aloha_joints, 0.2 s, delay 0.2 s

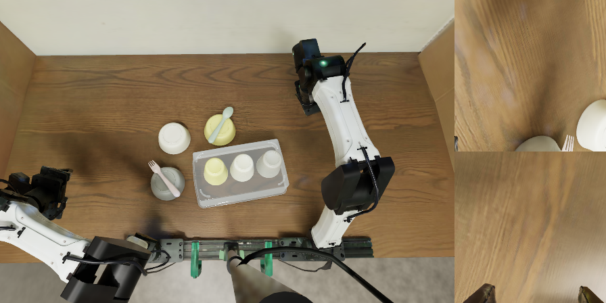R joints 9 112 111 -77 21 81, 420 -247 213, 23 -32 -92, -95 -29 -13, 42. L joints 65 73 67 -68 28 -10, 175 448 214, 51 2 -86, 83 -29 48, 79. Camera 33 15 910, 32 0 -95, -1 -100 0
[1.134, 1.276, 1.170, -1.194, 0.484, -0.180, 0.85, 0.165, 1.958, 1.930, -1.336, 0.363, 1.415, 0.45]

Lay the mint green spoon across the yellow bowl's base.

done
